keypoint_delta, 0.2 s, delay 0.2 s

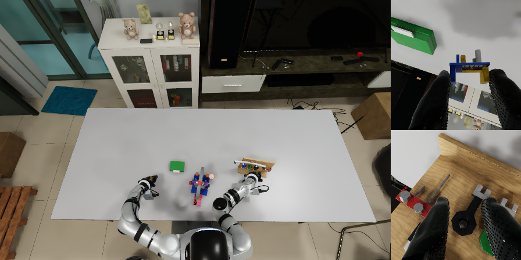R 352 1099 339, 51 65 56, -84 52 16, 29. L -235 1092 311, 25 72 64, -94 33 0, 33. Camera 1169, 0 87 49, 100 0 0

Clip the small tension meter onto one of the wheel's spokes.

R500500500504498499496502501 L499504474605458496536469491
